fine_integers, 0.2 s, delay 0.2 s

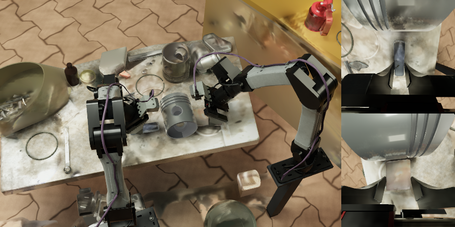R 291 -96 33, 13 61 -78, 97 -23 -2, 78. L 329 153 25, -11 -62 -77, -99 14 3, 31. Camera -417 322 1273, 51 -20 -84, -35 -94 1
29066,-9559,3327,-20620,-16248,-6989,7786,32921,15320,2511,16809,-19109,5629,3058

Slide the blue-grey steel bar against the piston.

29240,-9340,3015,-20668,-16233,-7098,5976,32998,15075,2513,16824,-19132,5798,1469
